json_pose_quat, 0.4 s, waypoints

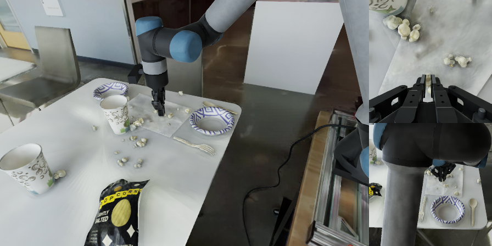R 603 85 38, -1 0 -100, 50 -87 0, 8. Camera 173 535 457, 47 -64 -62, -83 -56 -4
{"arm": {"position": [0.603, 0.085, 0.038], "rotation": [0.000, 0.967, 0.257, -0.004], "gripper": 0.008}}

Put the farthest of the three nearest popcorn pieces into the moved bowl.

{"arm": {"position": [0.605, 0.084, 0.068], "rotation": [0.001, 0.967, 0.257, -0.001], "gripper": 0.000}}
